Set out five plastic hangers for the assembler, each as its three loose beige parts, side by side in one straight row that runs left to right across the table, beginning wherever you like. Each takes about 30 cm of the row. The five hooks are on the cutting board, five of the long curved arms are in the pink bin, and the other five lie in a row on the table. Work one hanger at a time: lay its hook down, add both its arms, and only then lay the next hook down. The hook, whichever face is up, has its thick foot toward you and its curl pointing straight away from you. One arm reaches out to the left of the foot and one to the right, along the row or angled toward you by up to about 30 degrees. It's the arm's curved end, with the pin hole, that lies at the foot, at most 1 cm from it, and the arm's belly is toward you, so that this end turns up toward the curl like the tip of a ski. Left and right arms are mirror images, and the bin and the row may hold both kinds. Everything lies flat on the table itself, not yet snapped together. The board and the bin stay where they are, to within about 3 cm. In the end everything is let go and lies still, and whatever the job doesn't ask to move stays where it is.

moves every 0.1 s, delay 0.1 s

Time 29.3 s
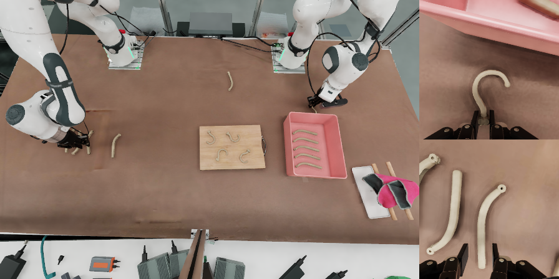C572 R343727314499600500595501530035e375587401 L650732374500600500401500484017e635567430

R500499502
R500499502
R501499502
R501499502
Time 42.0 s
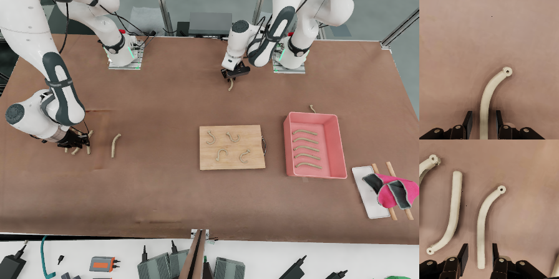C572 R343727314500600500595500530035e375587402 L537733420500600500403500474035e601573430

hold
L500500500501500500465
L500501500500500500465
L500500499500500500467
L500500499500500500484
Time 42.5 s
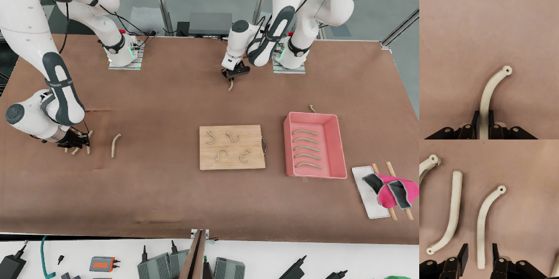C572 R343727314500600500595500530035e375587402 L537733421500600500403500474014e601573430

L500497499500500500489
L500495499500500500489
L502488497501499499489
L505482495501498499490
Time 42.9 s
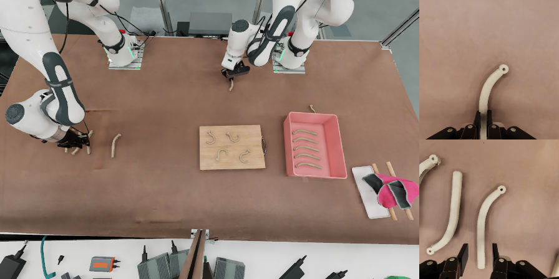C572 R343727314500600500595500530035e375587402 L536732421500600500404500474011e602572430

L513476488500496499490
L520472481499494499490
L529475474499491499490
L535479469499489498490
